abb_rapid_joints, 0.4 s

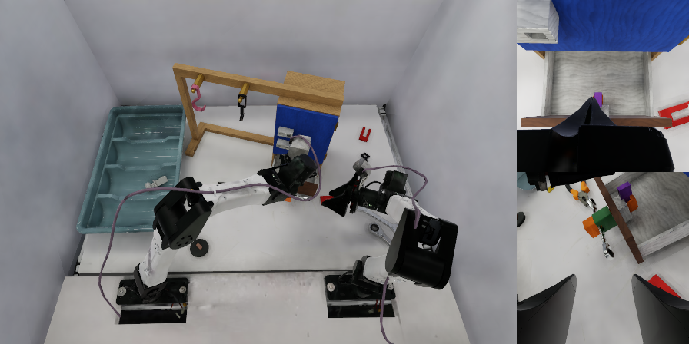R joints -21 79 30 -16 -75 -40, 256 -236 106, 46 86 -24, 76 -52 -39, 59. L joints -61 121 91 -10 -37 -26, 350 -124 128, 83 -24 -50, -27 -96 1, 0. Camera -167 10 942, 53 -2 -85, -2 -100 1
T_ROB_R: MoveAbsJ [-21.4,79.2,30.5,-15.7,-74.9,-39.6], vmax, fine, tool0;
T_ROB_R: g_MoveTo 59.0;
T_ROB_L: MoveAbsJ [-60.8,120.6,91.3,-10.0,-37.3,-26.4], vmax, fine, tool0;
T_ROB_L: g_MoveTo 0.0;

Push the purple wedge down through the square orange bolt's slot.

T_ROB_R: g_MoveTo 59.7;
T_ROB_L: MoveAbsJ [-60.5,121.9,92.3,-9.6,-36.3,-26.3], vmax, fine, tool0;
